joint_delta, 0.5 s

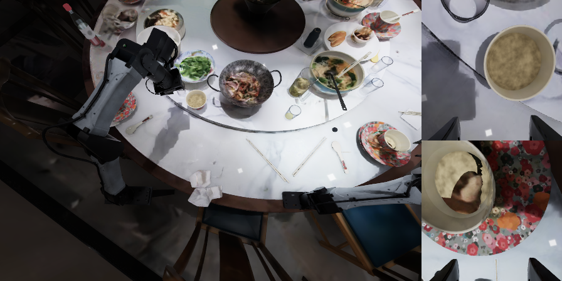R joints -65 116 111 -77 -7 28, 200 -767 159, 18 -7 -98, -98 2 -18, 45. L joints -29 125 135 -80 0 -41, 425 166 208, 29 -17 -94, 18 -96 22, 45. Camera 42 1 718, 31 3 -95, 2 -100 -3

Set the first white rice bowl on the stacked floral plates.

R500466509498499495501 L500500500500500500501
